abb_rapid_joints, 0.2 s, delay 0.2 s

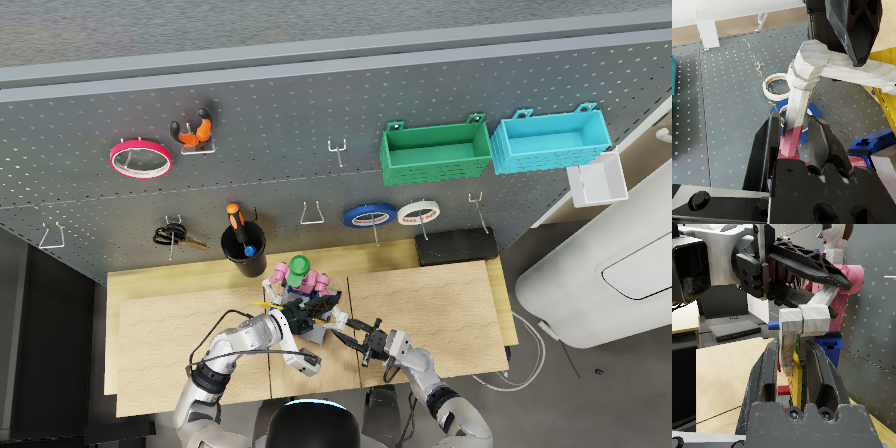R joints -27 -36 60 22 60 -48 44, 250 -9 247, 31 93 21, 95 -31 -5, 21. L joints -25 34 -11 -20 54 -38 -40, 293 8 283, 54 -78 -32, 8 43 -90, 25. Camera 75 -10 1257, 36 2 -93, 8 -100 1
T_ROB_R: MoveAbsJ [-27.2,-36.4,59.9,22.2,60.0,-47.6,44.2], vmax, fine, tool0;
T_ROB_R: g_MoveTo 21.4;
T_ROB_L: MoveAbsJ [-25.4,33.9,-11.4,-20.1,54.4,-37.6,-39.8], vmax, fine, tool0;
T_ROB_L: g_MoveTo 24.5;

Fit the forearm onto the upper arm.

T_ROB_R: MoveAbsJ [-25.2,-37.8,59.3,23.3,62.2,-49.7,49.9], vmax, fine, tool0;
T_ROB_R: g_MoveTo 20.6;
T_ROB_L: MoveAbsJ [-22.5,36.9,-8.3,-23.5,51.0,-37.8,-40.4], vmax, fine, tool0;
T_ROB_L: g_MoveTo 25.6;
